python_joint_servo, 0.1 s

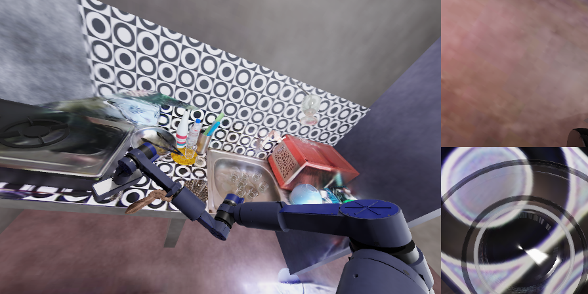R joints -27 96 62 -75 4 86 17, 695 -81 50, 40 9 -91, 22 -98 0, 71. L joints 74 89 -78 -82 10 46 -18, 390 425 -244, 42 0 -91, 1 -100 0, 82. Base. Head -41 44. Camera 243 -38 686, 50 -64 -58, -58 -75 32
right.servo_j([-0.463, 1.684, 1.082, -1.317, 0.074, 1.503, 0.296])
right.gripper.move(0.071)
left.servo_j([1.284, 1.557, -1.353, -1.436, 0.172, 0.809, -0.306])
left.gripper.move(0.082)
base.move(0.000, 0.000, 0.000)
head.move(-0.720, 0.760)

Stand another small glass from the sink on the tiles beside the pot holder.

right.servo_j([-0.465, 1.684, 1.082, -1.383, 0.076, 1.564, 0.297])
base.move(0.000, 0.000, -0.001)
head.move(-0.718, 0.759)
